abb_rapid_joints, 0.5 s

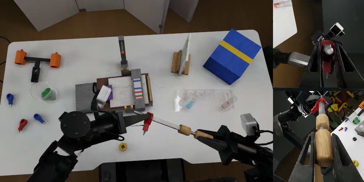R joints 13 74 -18 -72 53 61, 203 -147 321, 37 91 19, 70 -14 -70, 22. L joints -37 93 -72 -9 -38 -77, 259 0 350, 25 -96 -15, -8 -18 98, 21. Camera 159 29 895, 30 -2 -95, -6 -100 0
T_ROB_R: MoveAbsJ [12.6,73.5,-18.5,-72.4,52.9,61.1], vmax, fine, tool0;
T_ROB_R: g_MoveTo 22.0;
T_ROB_L: MoveAbsJ [-37.4,93.1,-72.4,-8.8,-37.5,-77.1], vmax, fine, tool0;
T_ROB_L: g_MoveTo 21.3;

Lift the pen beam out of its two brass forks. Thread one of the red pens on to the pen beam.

T_ROB_R: MoveAbsJ [12.6,73.5,-18.5,-72.4,53.0,61.1], vmax, fine, tool0;
T_ROB_R: g_MoveTo 0.0;
T_ROB_L: MoveAbsJ [-39.7,93.6,-72.0,-9.9,-35.7,-77.6], vmax, fine, tool0;
T_ROB_L: g_MoveTo 0.0;
